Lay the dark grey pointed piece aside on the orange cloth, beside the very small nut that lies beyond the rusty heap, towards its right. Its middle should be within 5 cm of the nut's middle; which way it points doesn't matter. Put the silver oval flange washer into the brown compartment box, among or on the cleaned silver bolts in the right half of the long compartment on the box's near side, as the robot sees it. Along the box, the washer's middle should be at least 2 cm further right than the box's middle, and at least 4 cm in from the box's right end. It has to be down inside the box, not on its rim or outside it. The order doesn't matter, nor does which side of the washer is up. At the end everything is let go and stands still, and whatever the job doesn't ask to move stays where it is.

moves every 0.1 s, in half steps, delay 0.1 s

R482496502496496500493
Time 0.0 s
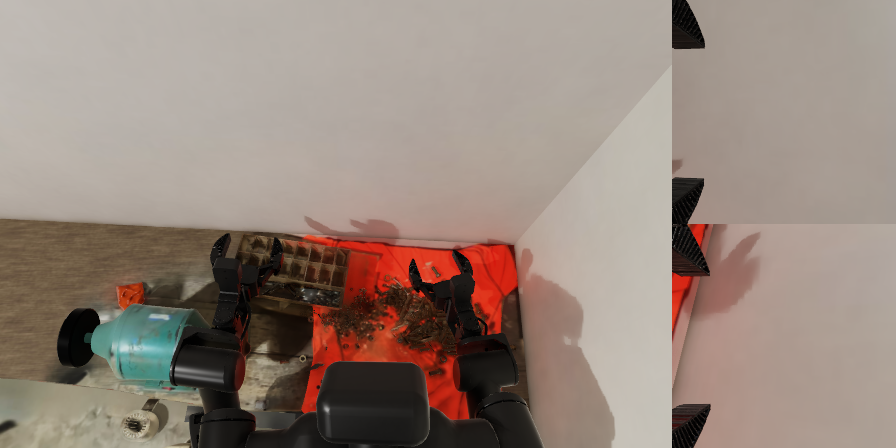C563 R563774370481528594598497521106e584764226 L451737367510525596600500490105e443768247

R461492504494494501493
R439490508490488501487
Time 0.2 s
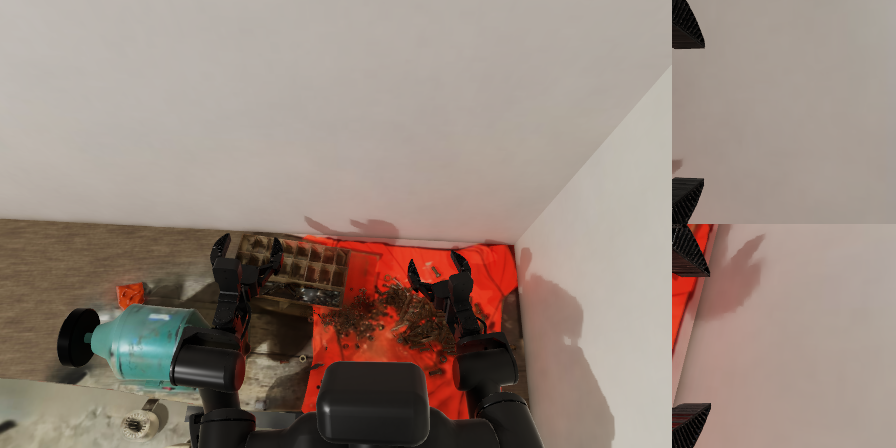C563 R560774370479531593597498523102e584765229 L451737367510525596600500490105e443768247

R427502507486482501490e542504563
R433498509488480501494e548502565
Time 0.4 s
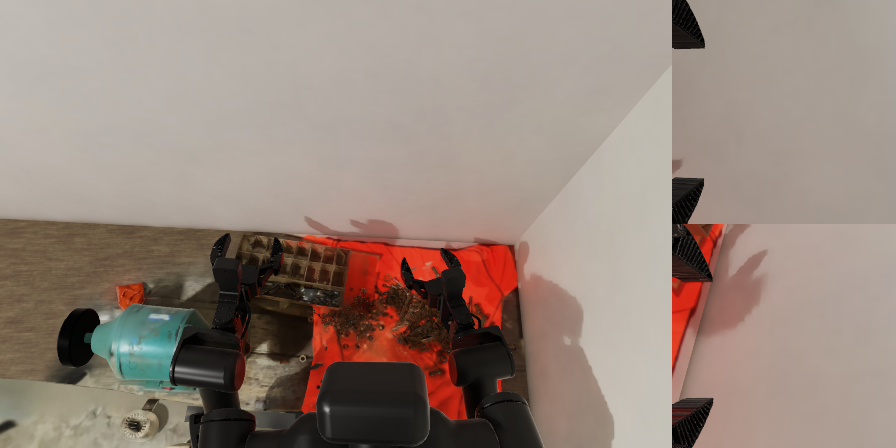C563 R552775371473536589596501529094e587766234 L451737367510525596600500490105e443768247

R439506508486480497491
R431510505486480499493
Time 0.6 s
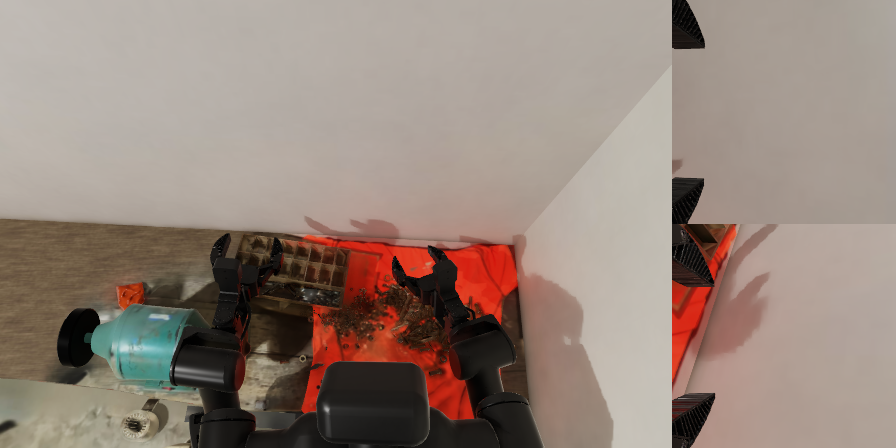C563 R546776371467541585594501535091e590766240 L451737367510525596600500490105e443768247

R427508505486480499494
R430510497486480497491e510498565
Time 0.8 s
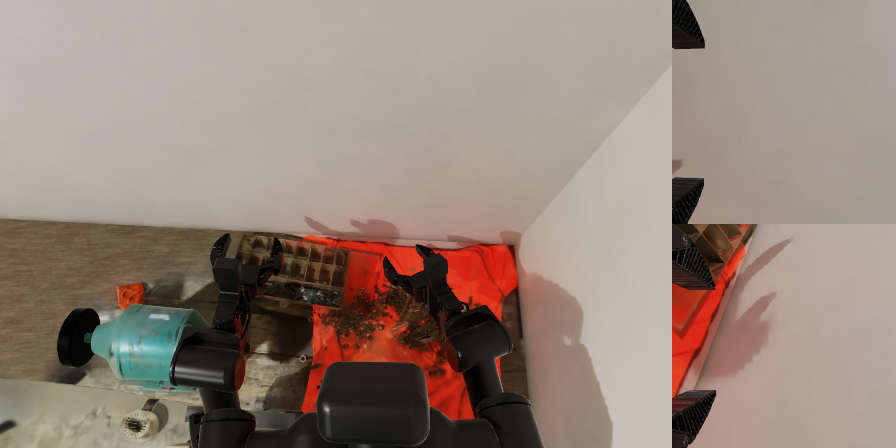C563 R539778371462546580591503542086e590766247 L451737367510525596600500490105e443768247

R429508489488480495493e514496560
R435512487489480493494
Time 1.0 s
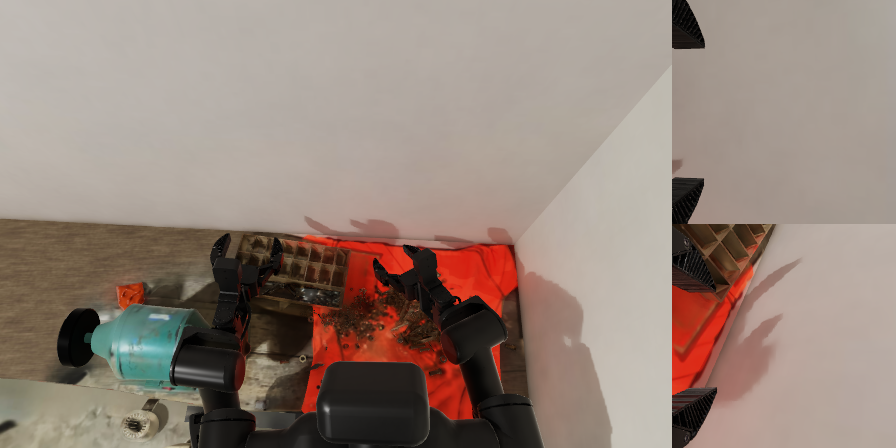C563 R532779370457551575588504548081e591766253 L451737367510525596600500490105e443768247

R434512479491478493491
R434510473491478491493
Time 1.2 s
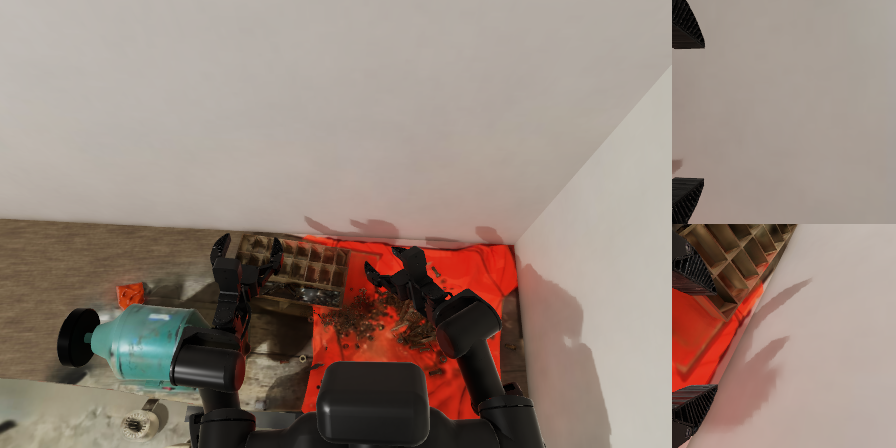C563 R525780368453554569584504554078e591766258 L451737367510525596600500490105e443768247

R435514467491478491495
R435510465493478491491
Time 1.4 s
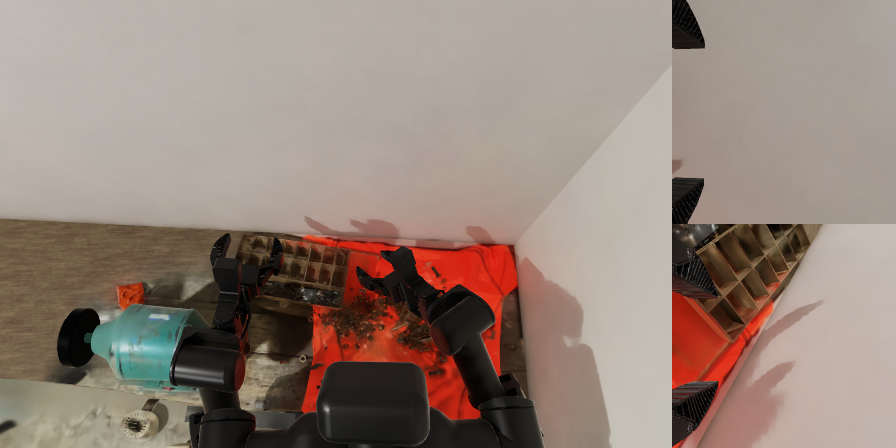C563 R519782364450558564580503561073e590765262 L451737367510525596600500490105e443768247

R440514460491478489492
R445512462493478489494e506488545
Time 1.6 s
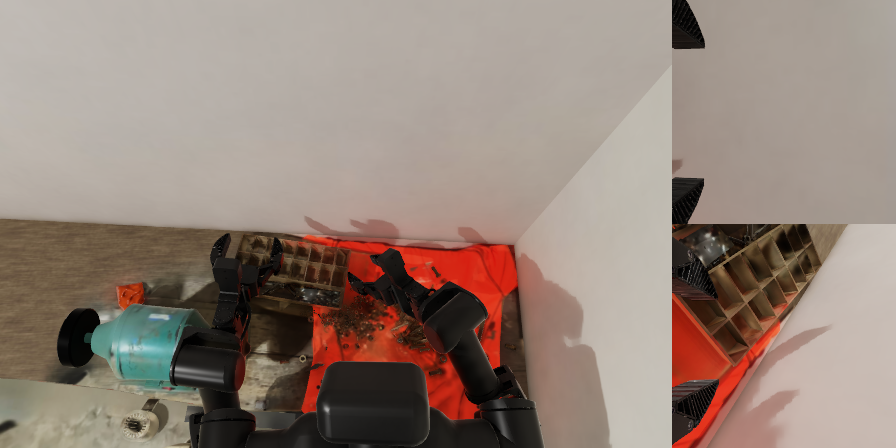C563 R513784360447563557575502566068e590765266 L451737367510525596600500490105e443768247

R446510460495478489491e507484547
R452514457495478485493
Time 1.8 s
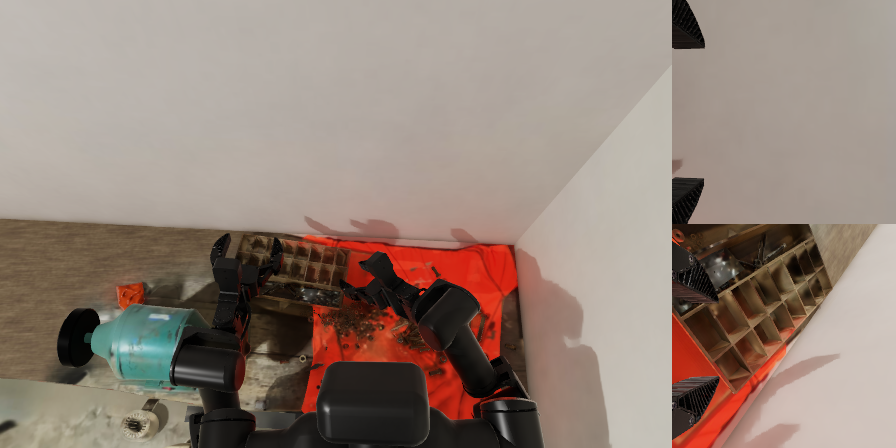C563 R507785356445566552569501572065e590764270 L451737367510525596600500490105e443768247

R454510459495480489495
R454508457495478489491
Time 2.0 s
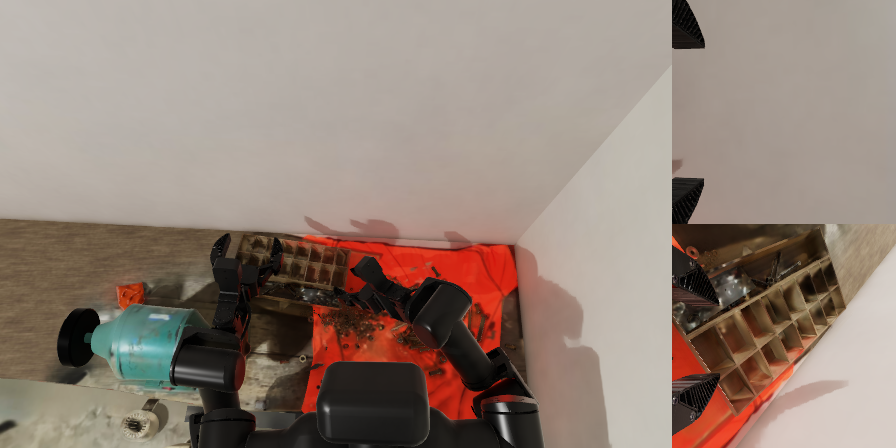C563 R502786351445569546564499577060e589762274 L451737367510525596600500490105e443768247

R453510449495474485492
R462508460497480488494
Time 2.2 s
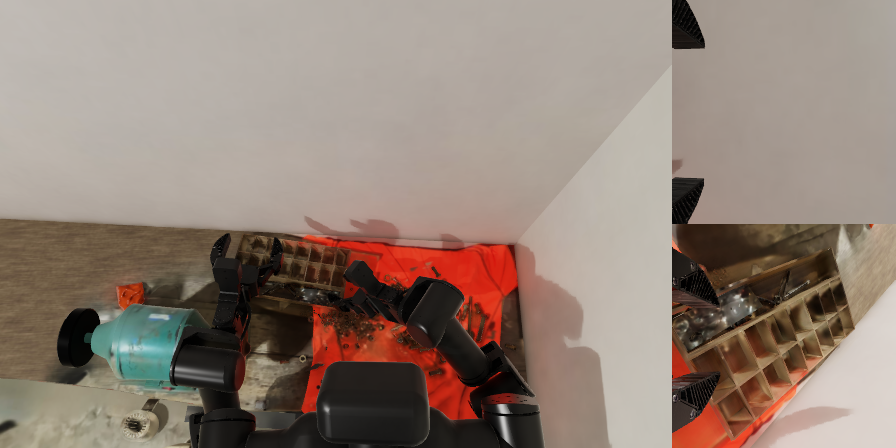C563 R499787347444572541559499581057e588762277 L451737367510525596600500490105e443768247

R468508461497480488491
R469512451498476484493
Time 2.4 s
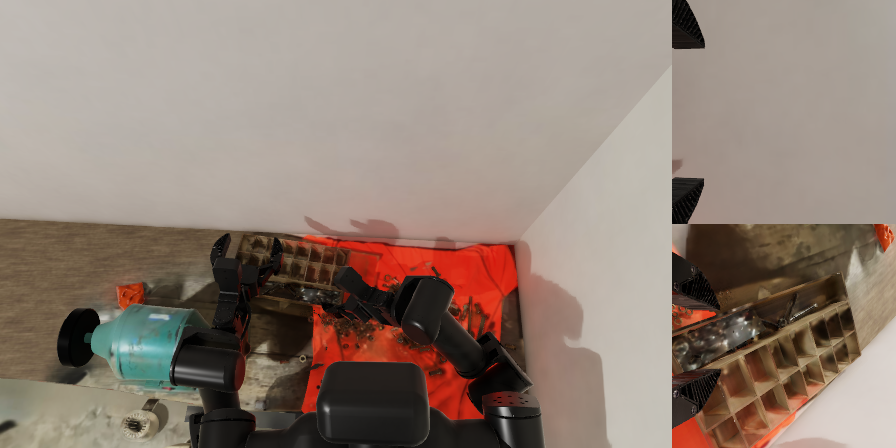C563 R494788340444575534550498586051e588758283 L451737367510525596600500490105e443768247

R479508468499482486495
R482508464499480486491
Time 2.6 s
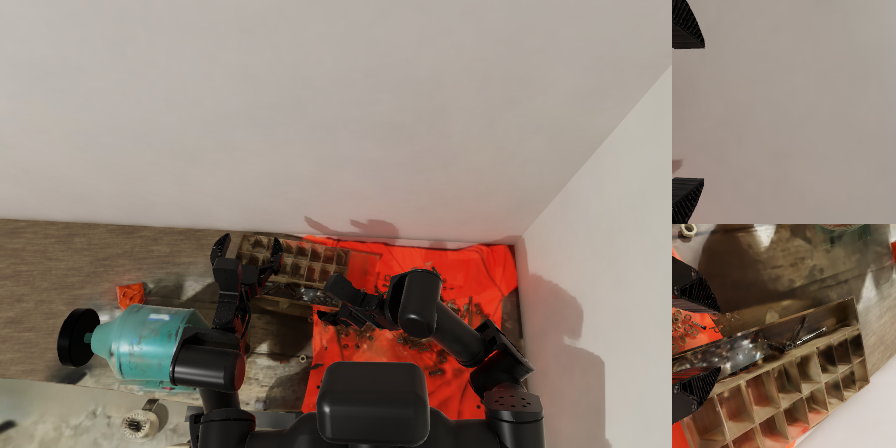C563 R491789337445578531545496589048e588756288 L451737367510525596600500490105e443768247

R477510447498474484492
R484506460499480488494
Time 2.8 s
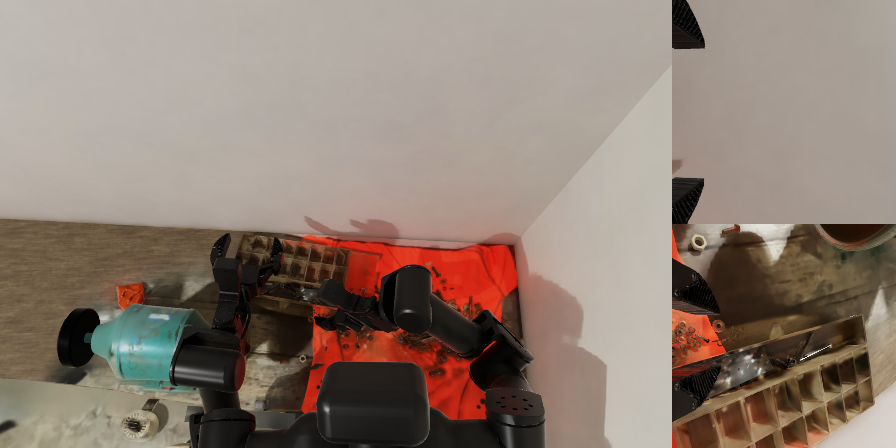C563 R488790330447582523535496594042e588752294 L451737367510525596600500490105e443768247

R490506463499480486491
R488508442498472482493e486450557
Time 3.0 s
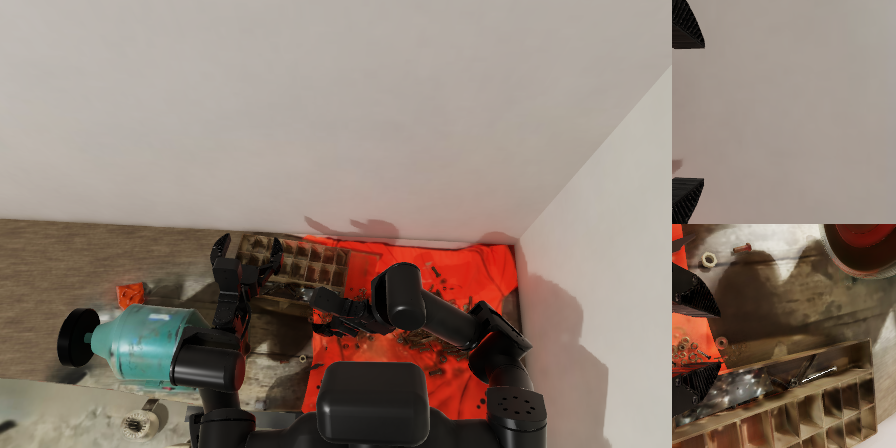C563 R487791325449584519528495596038e587748299 L451737367510525596600500490105e443768247

R490508437500468480488
R494506439500468482491
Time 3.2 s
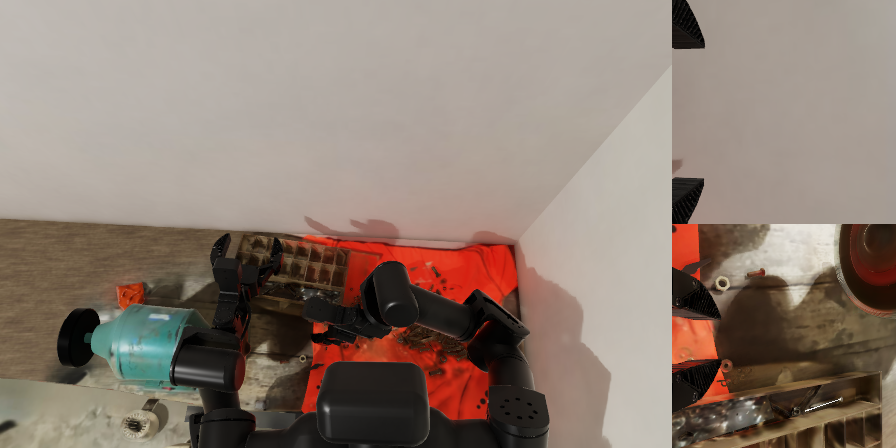C563 R486792318453587513516494598032e584744304 L451737367510525596600500490105e443768247

R496510437498468482494
R498514443498470482500e467448545
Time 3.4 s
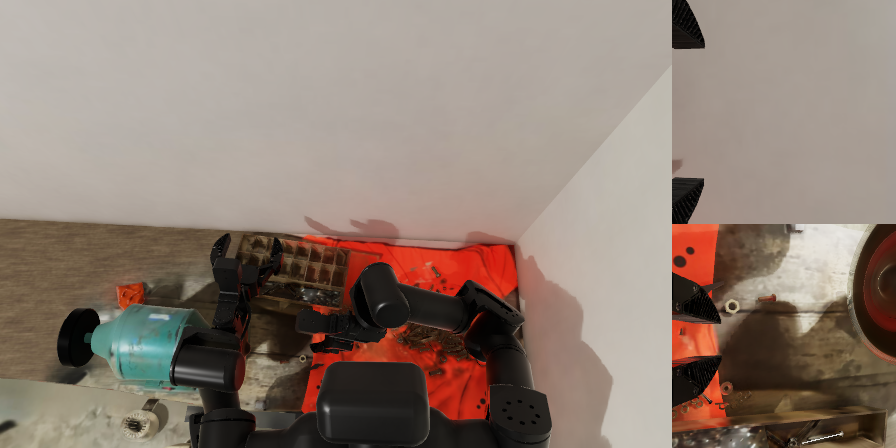C563 R485792311457590506505495600027e581739309 L451737367510525596600500490105e443768247

R499510468499480488500e480456534
R500514478499484490500
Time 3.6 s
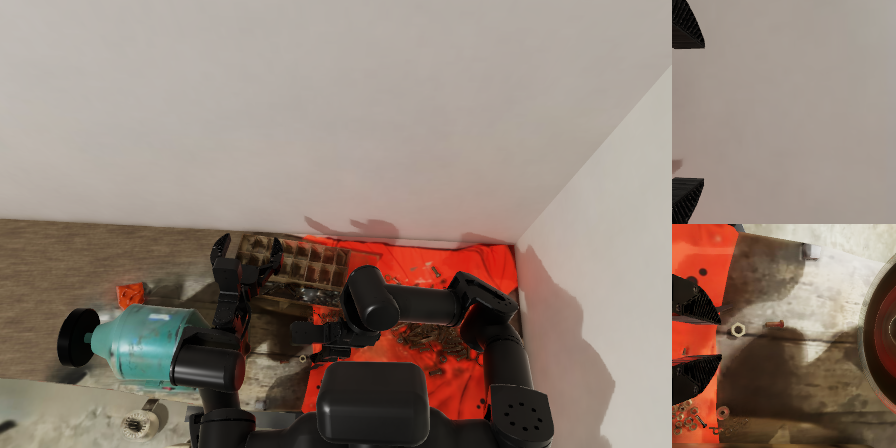C563 R485794307461592502496496600027e579735312 L451737367510525596600500490105e443768247

R498518476499482490500
R499518472499482490500e479462524
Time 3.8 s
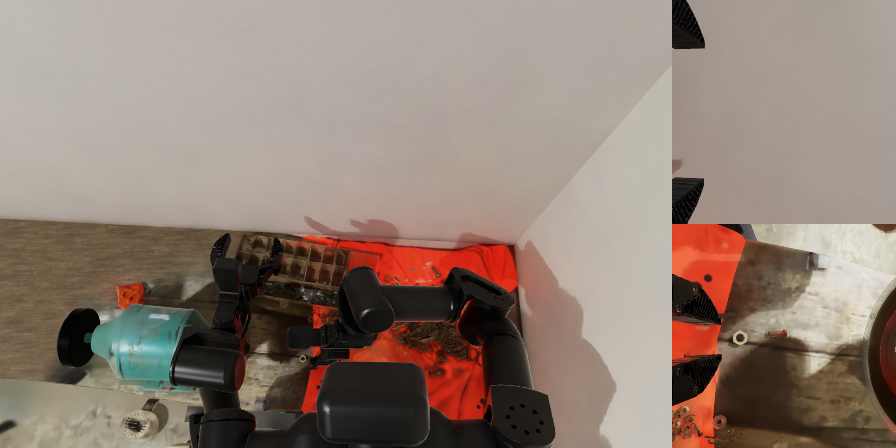C563 R485795304465594499490497599027e577732314 L451737367510525596600500490105e443768247

R500514478499486492500e485456527
R503516492501490494500
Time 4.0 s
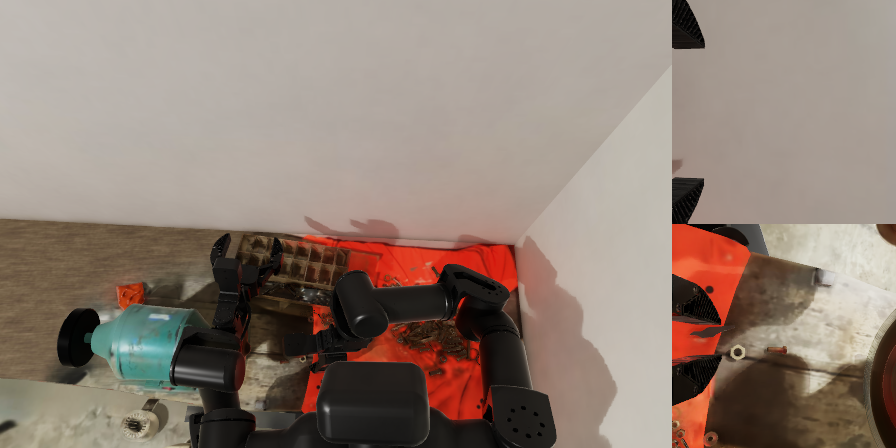C563 R485797301467594496484499599027e575729316 L451737367510525596600500490105e443768247

R500516498500492496500
R500514496498492496500e492462517
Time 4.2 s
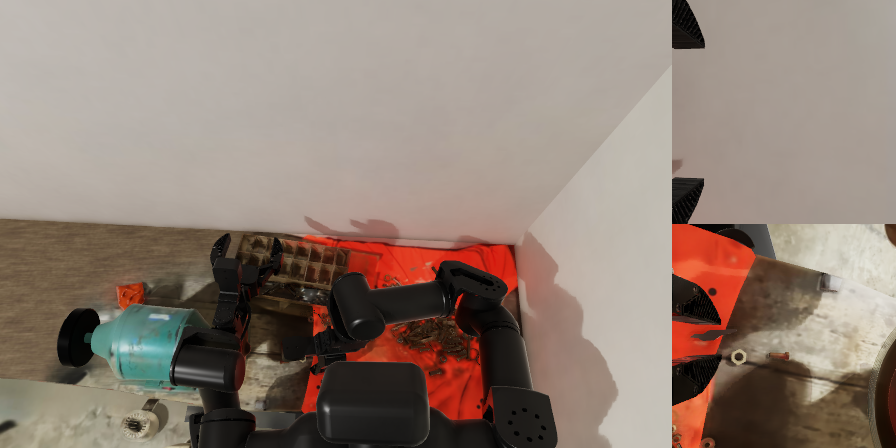C563 R485799301469595495481499598027e574726317 L451737367510525596600500490105e443768247

R500512496500494496500e490454521
R506514503503494494500
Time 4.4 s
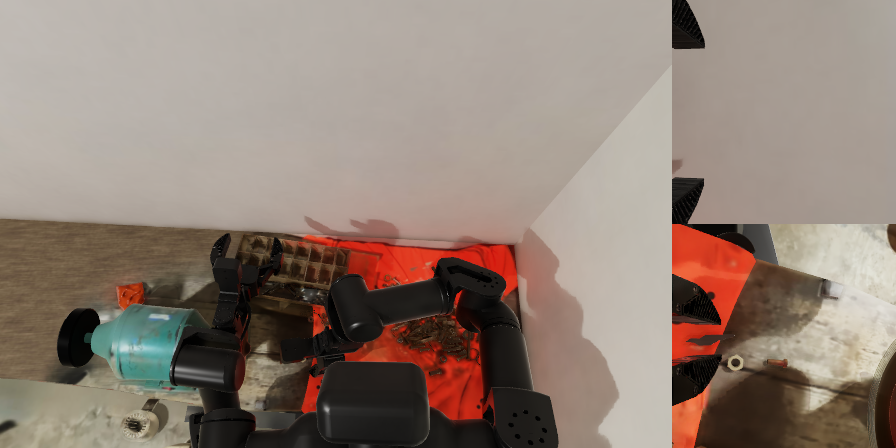C563 R484800300470595494479500598027e573723319 L451737367510525596600500490105e443768247

R502514498501492494500
R500508500
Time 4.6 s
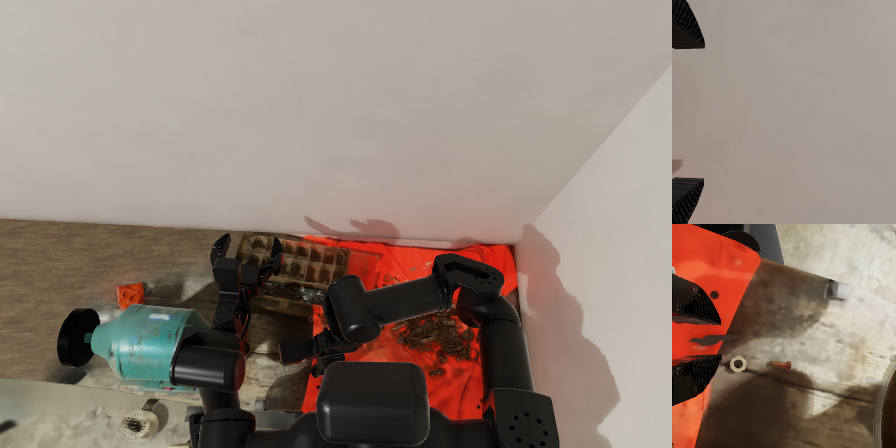C563 R485801300472596493477500597027e572721320 L451737367510525596600500490105e443768247

Re499482506
Re501484506
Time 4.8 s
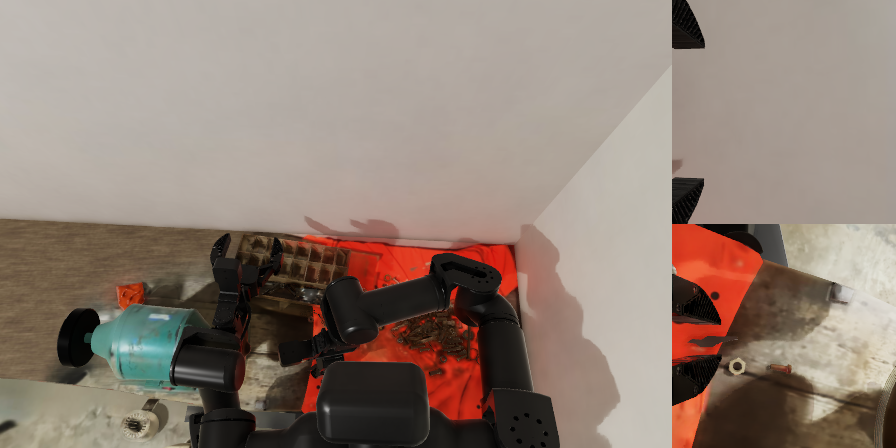C563 R485801299472596492476501597027e571720320 L451737367510525596600500490105e443768247

R502500504
hold
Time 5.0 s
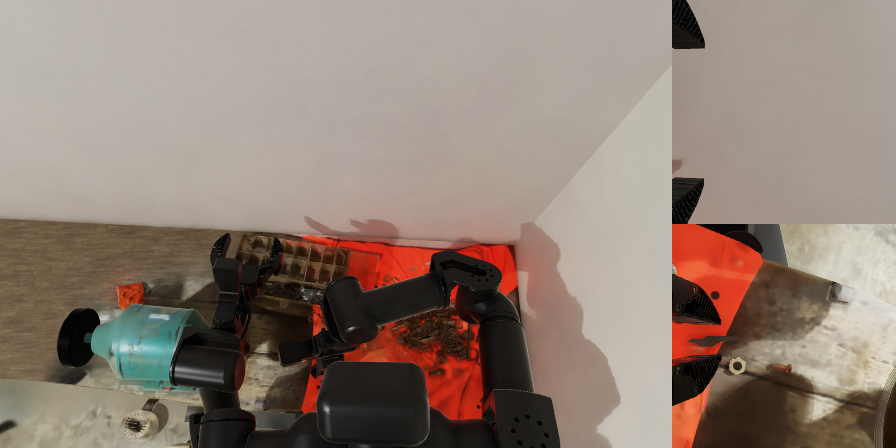C563 R485801300472596493476500597027e571719320 L451737367510525596600500490105e443768247

hold
R500506502
R500512502500502502500
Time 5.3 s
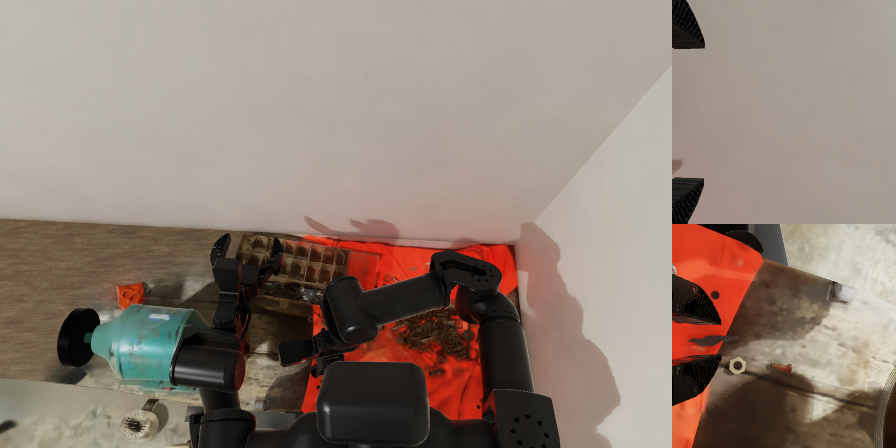C563 R485802300472596493476500597027e571719320 L451737367510525596600500490105e443768247

R500514500
R500516496e497486506
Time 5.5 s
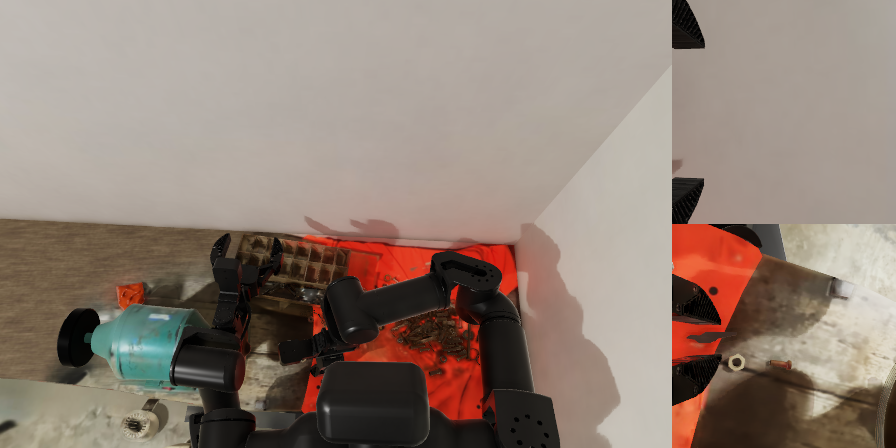C563 R485803300472596494477499597027e572719320 L451737367510525596600500490105e443768247

R498516496e495482506
R504512504
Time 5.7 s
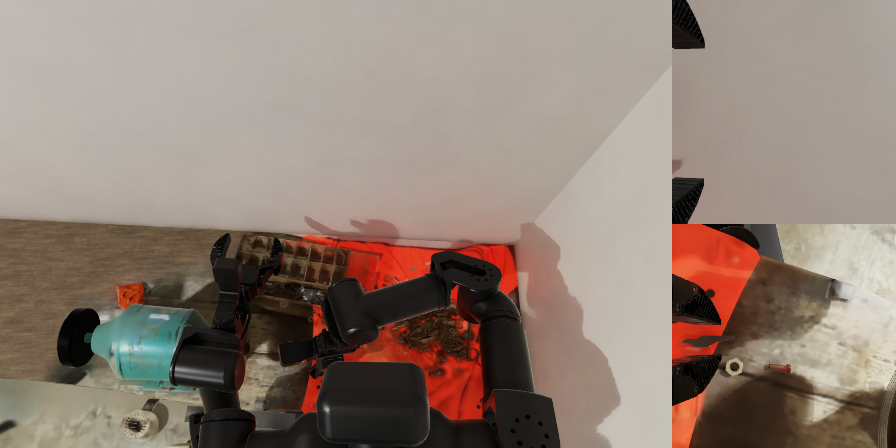C563 R484805300471596493477500597027e572718321 L451737367510525596600500490105e443768247

R502512502
R500514500
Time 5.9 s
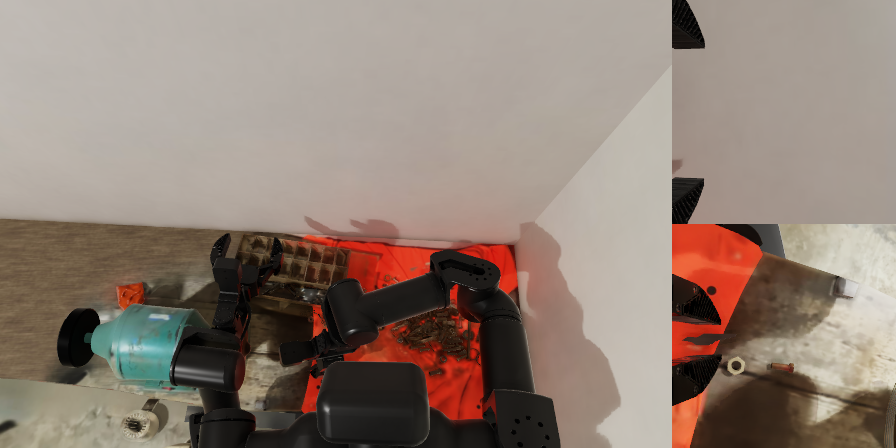C563 R484806300471596493477500597027e572718321 L451737367510525596600500490105e443768247

R500514498
R500514496
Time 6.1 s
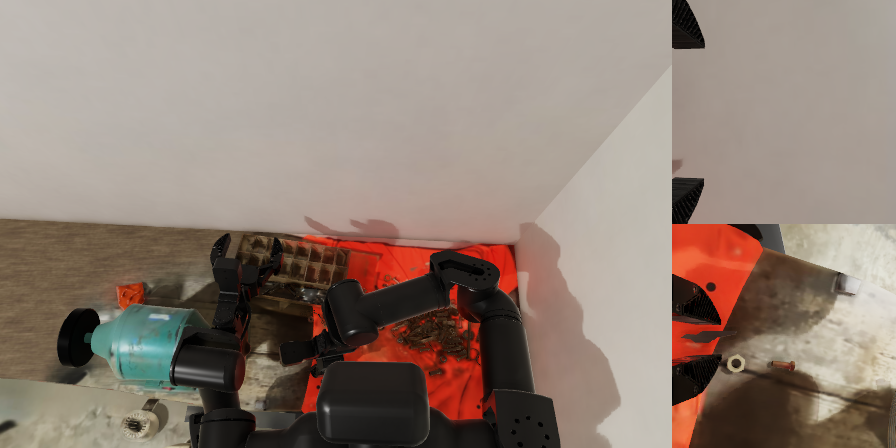C563 R484807300472596494477500597027e572718321 L451737367510525596600500490105e443768247

R500514496
R500514496
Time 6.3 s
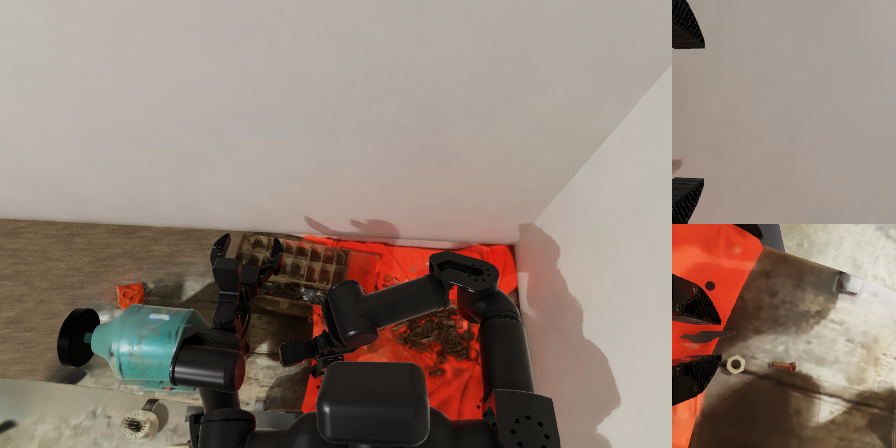C563 R484808300472596494477499597027e572719321 L451737367510525596600500490105e443768247

R500512496
R500510496
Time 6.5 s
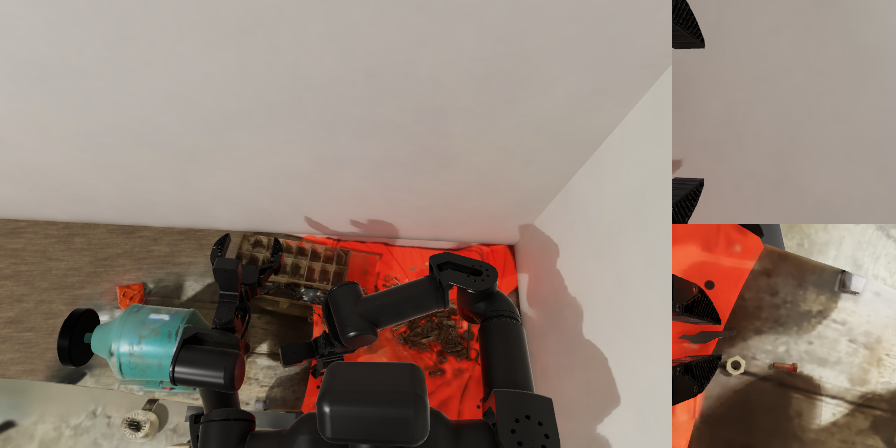C563 R484809300472596494477500597027e572719320 L451737367510525596600500490105e443768247

R500508496
R500508496
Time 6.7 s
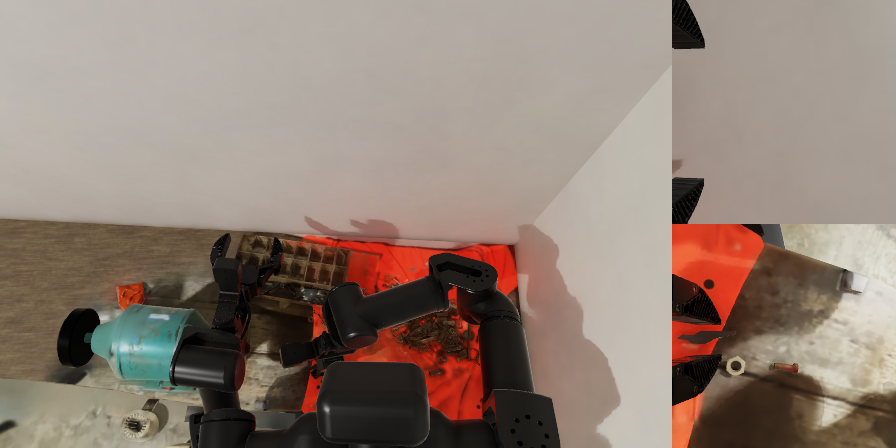C563 R485810300472596494477500597027e571719320 L451737367510525596600500490105e443768247

R500508498
R500500500
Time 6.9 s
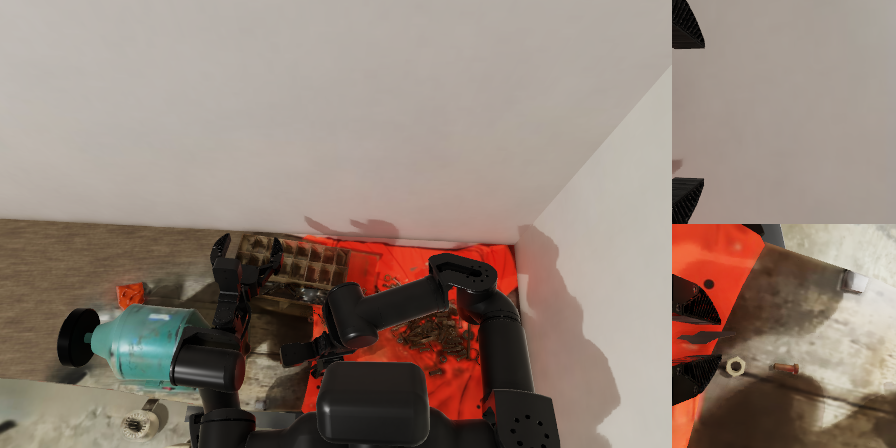C563 R484810300472596493476500597027e572719320 L451737367510525596600500490105e443768247

hold
hold
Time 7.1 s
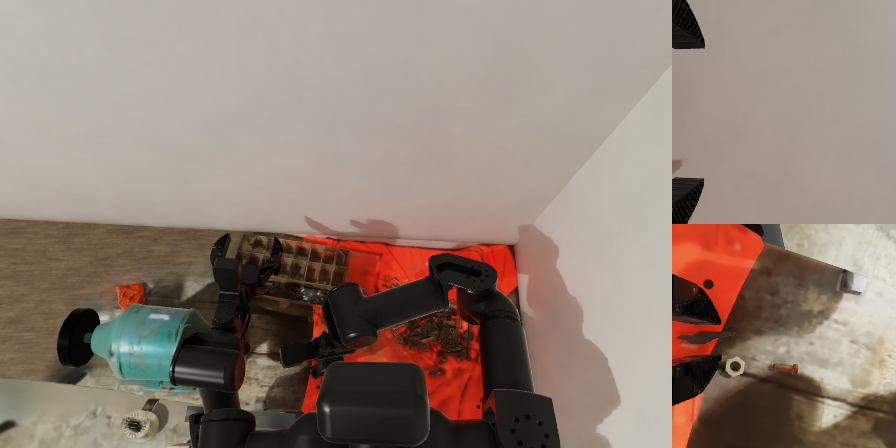C563 R484810300471596493476500597027e572719320 L451737367510525596600500490105e443768247

hold
R500500500500500500473
R500500500500500500473
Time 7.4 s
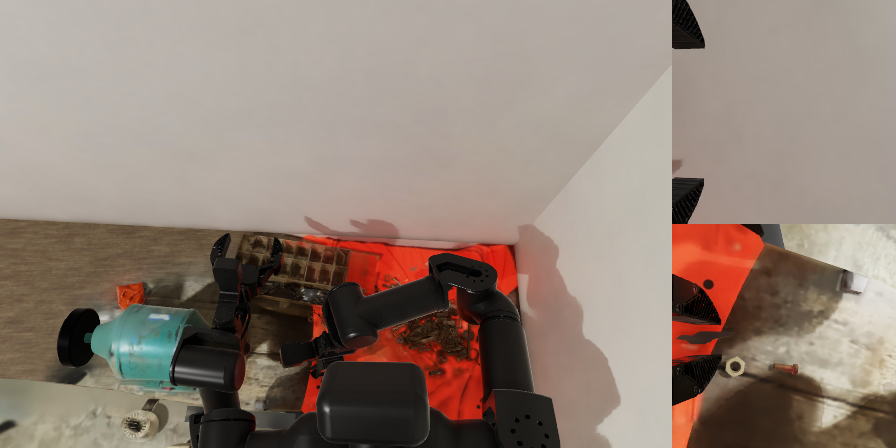C563 R484810300472596493476500597018e572719320 L451737367510525596600500490105e443768247

R500502502502500500482
R500500502502500500489
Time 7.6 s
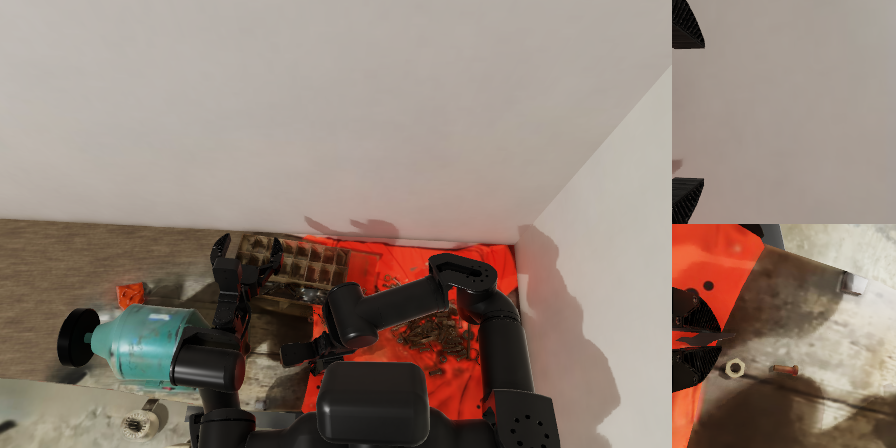C563 R484810300472596493477500597011e571719320 L451737367510525596600500490105e443768247

R500500502500500500489
R500500500500500500489
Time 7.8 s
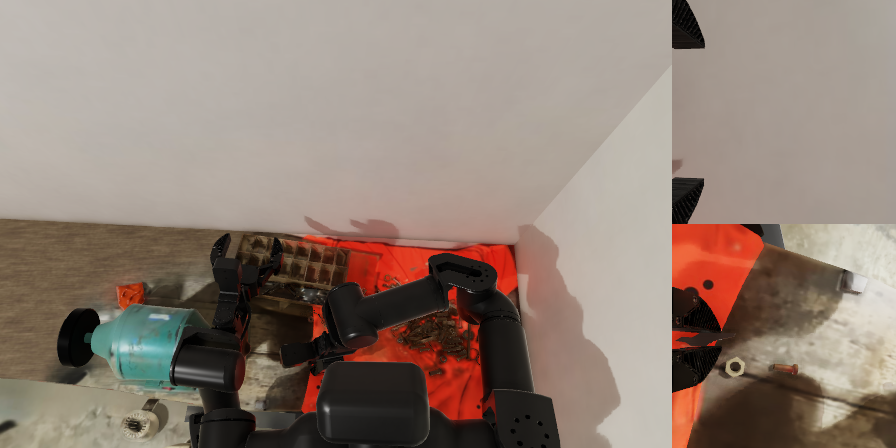C563 R484810300471596493477500597011e571719320 L451737367510525596600500490105e443768247

hold
hold
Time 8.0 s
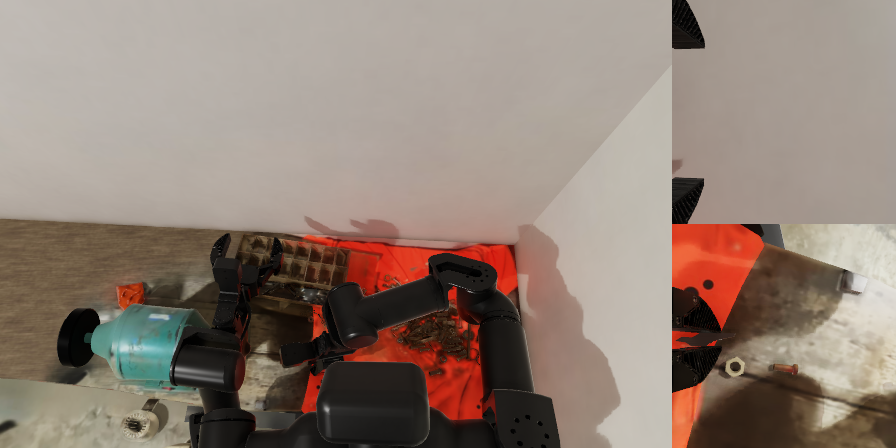C563 R484810300471596494477500597011e571719320 L451737367510525596600500490105e443768247

hold
hold
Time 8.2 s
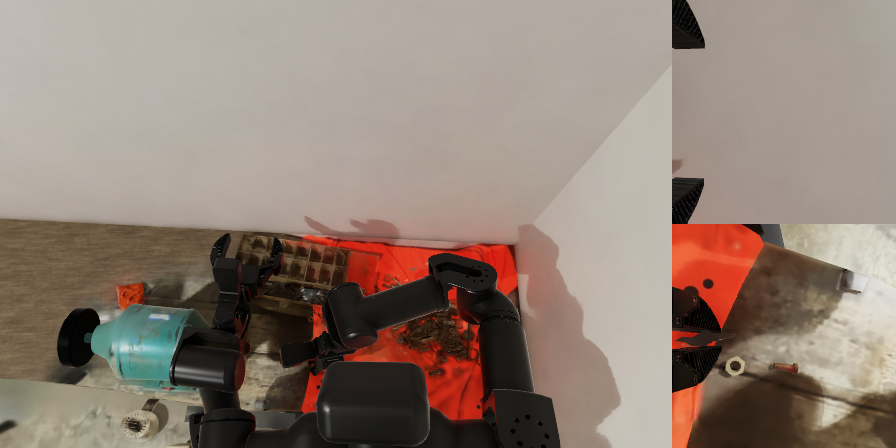C563 R484810300471596494477500597011e572719320 L451737367510525596600500490105e443768247

R502492500
R502482500
R507458509
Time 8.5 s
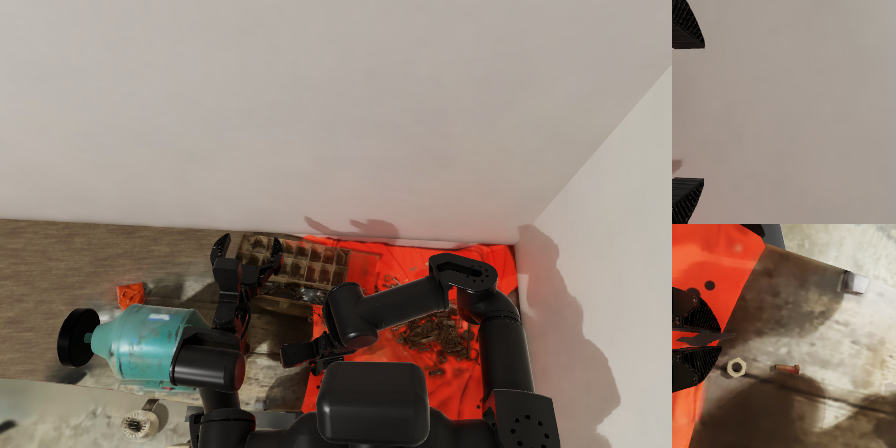C563 R485809300472596493477500597011e572718321 L451737367510525596600500490105e443768247

R515440516
R533448531503502494490
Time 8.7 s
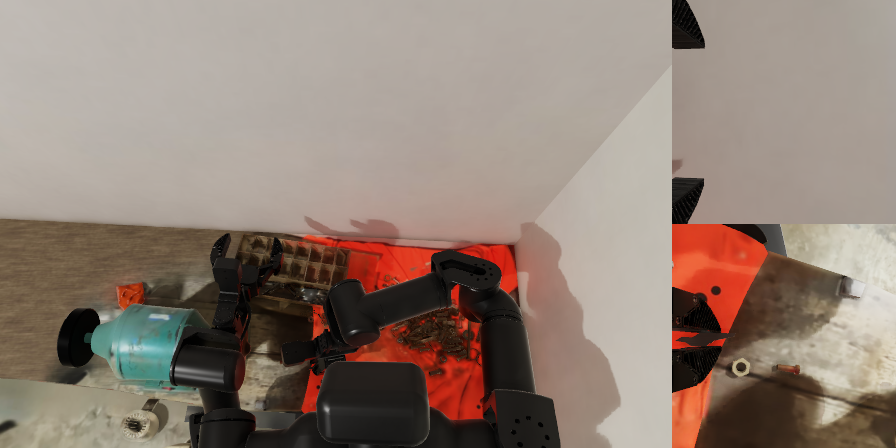C563 R486805300472596493477501597011e573717321 L451737367510525596600500490105e443768247

R548464541501502488490
R554472544501504486490
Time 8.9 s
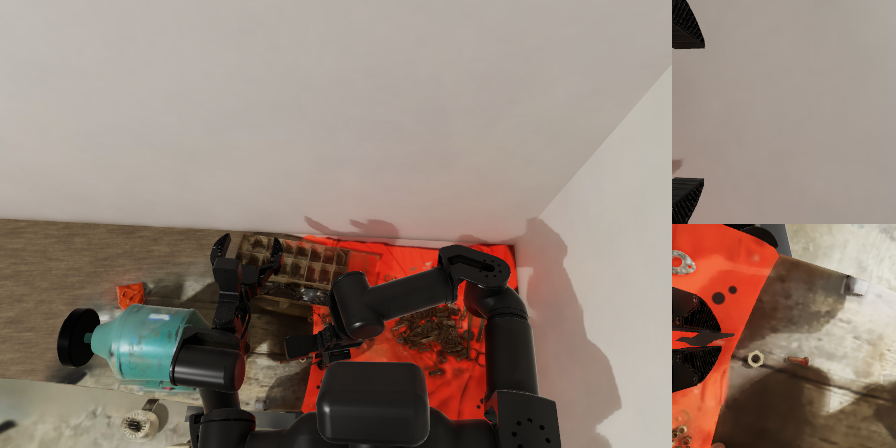C563 R492800304477597493477502597011e576712322 L451737367510525596600500490105e443768247

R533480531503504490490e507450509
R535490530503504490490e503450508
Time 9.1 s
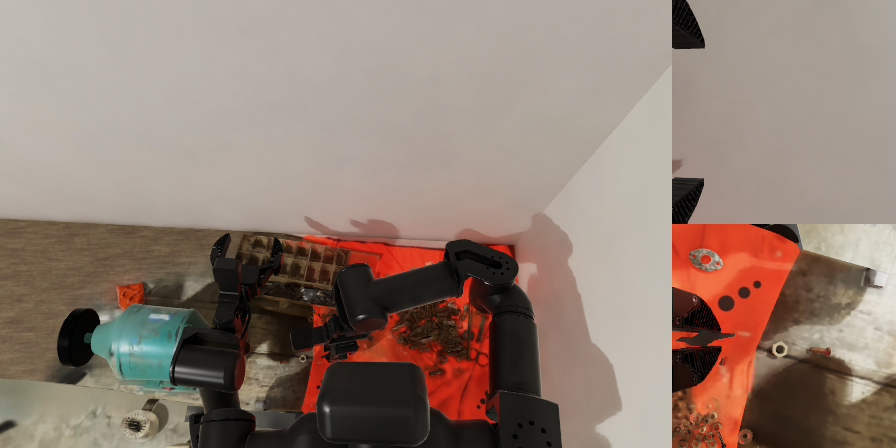C563 R496798307480598493479502598003e577707323 L451737367510525596600500490105e443768247

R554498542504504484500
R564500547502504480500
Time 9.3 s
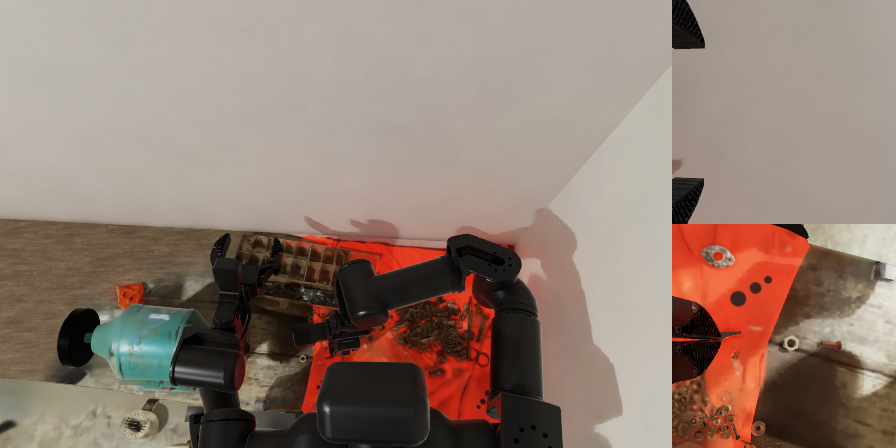C563 R502798311485599494480503598000e577703324 L451737367510525596600500490105e443768247

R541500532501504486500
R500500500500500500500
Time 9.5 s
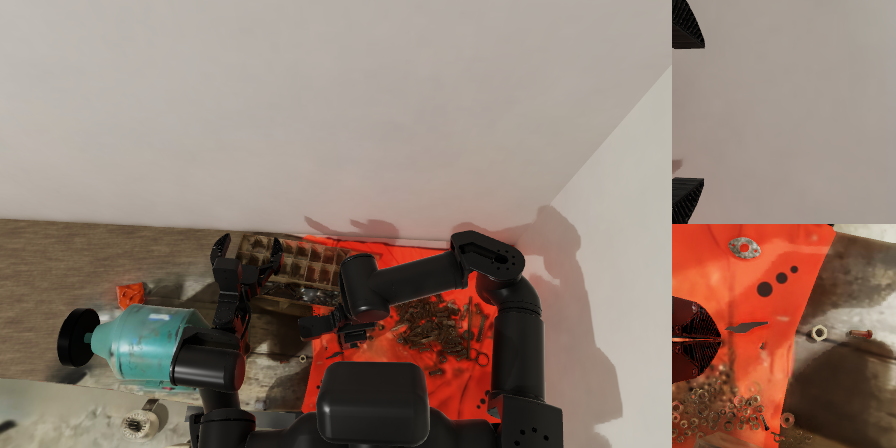C563 R506798314491599495481503598000e578701324 L451737367510525596600500490105e443768247

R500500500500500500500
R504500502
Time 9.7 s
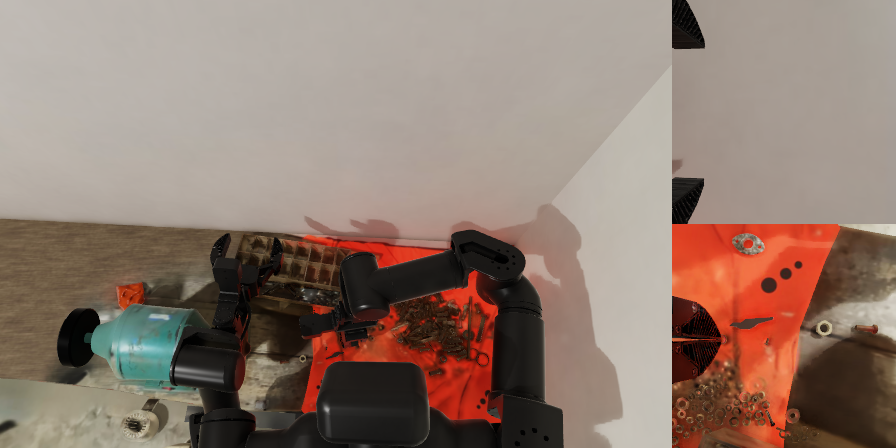C563 R506798314490599495481503598000e578701324 L451737367510525596600500490105e443768247

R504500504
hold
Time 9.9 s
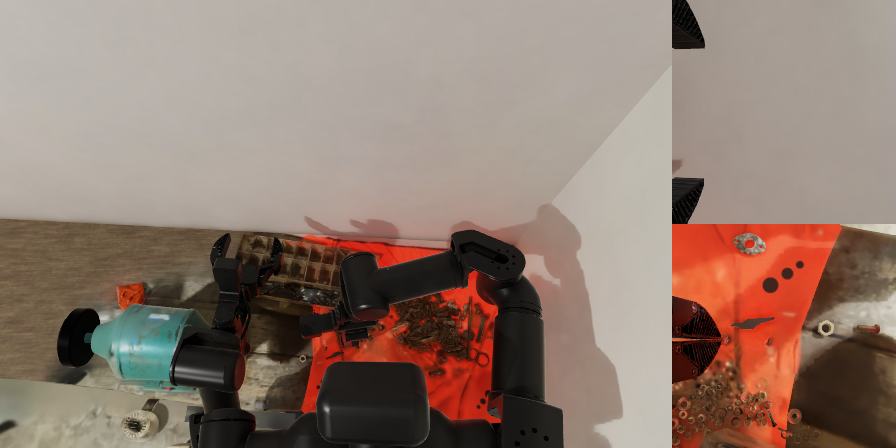C563 R506798314491599495481503598000e578701324 L451737367510525596600500490105e443768247

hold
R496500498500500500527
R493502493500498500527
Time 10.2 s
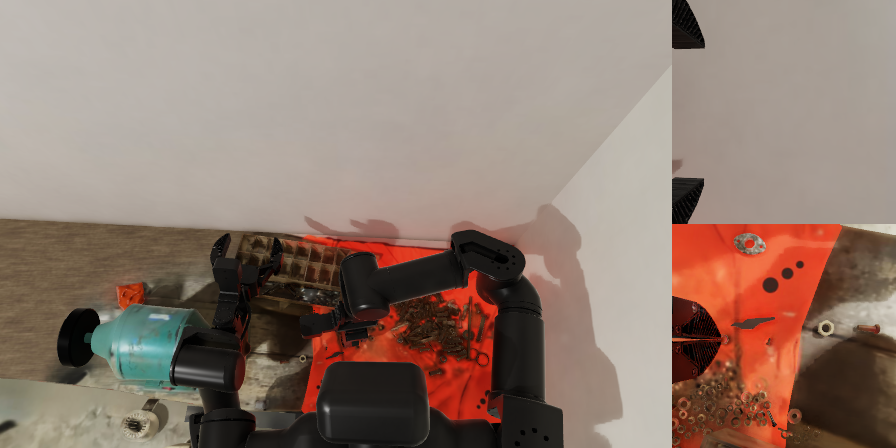C563 R506798314491599495481503598004e577701324 L451737367510525596600500490105e443768247

R491502491500498502521
R491504491500498502508e490480503
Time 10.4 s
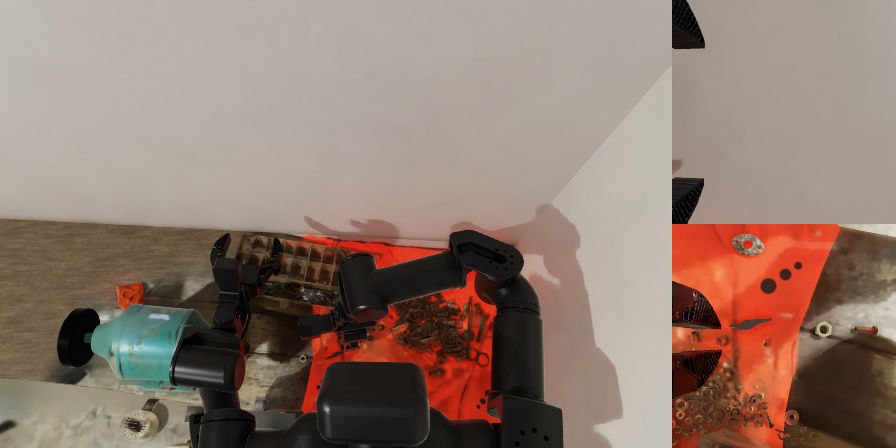C563 R505798314491599496481502598024e576701324 L451737367510525596600500490105e443768247

R489506489e488476503
R494504495
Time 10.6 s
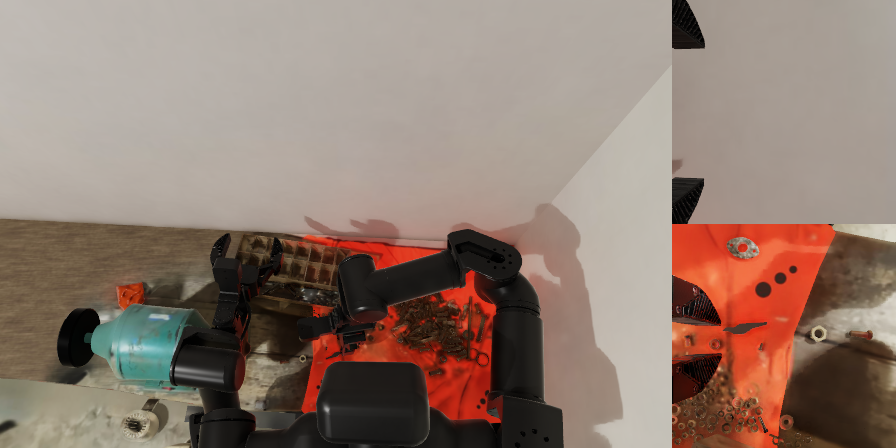C563 R504799312490599495480503598025e575699324 L451737367510525596600500490105e443768247

R492504495502498500500
R491504493
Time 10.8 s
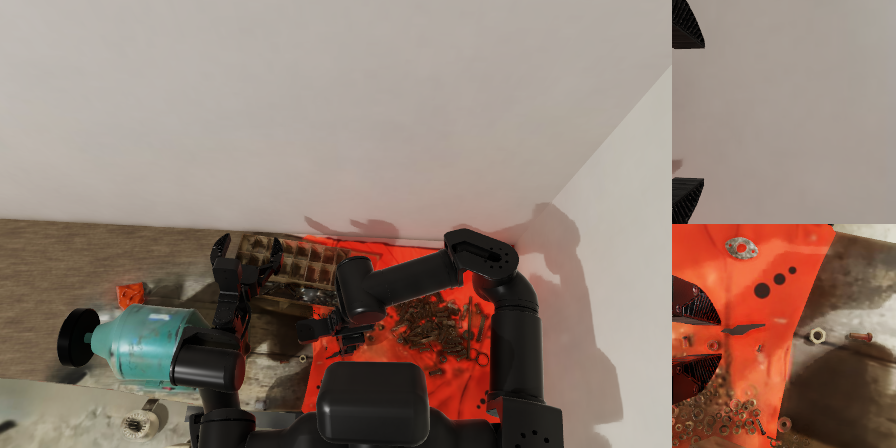C563 R504799312490599496480502598025e574699324 L451737367510525596600500490105e443768247

R491506491
R491508491500500504500
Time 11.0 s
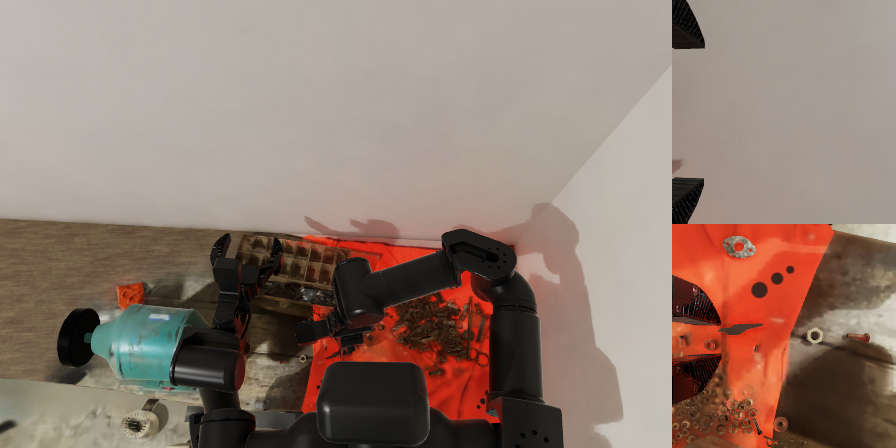C563 R503799311490599496479502598025e574699324 L451737367510525596600500490105e443768247

R491510491e498498500
R495508489500498502500e494496501
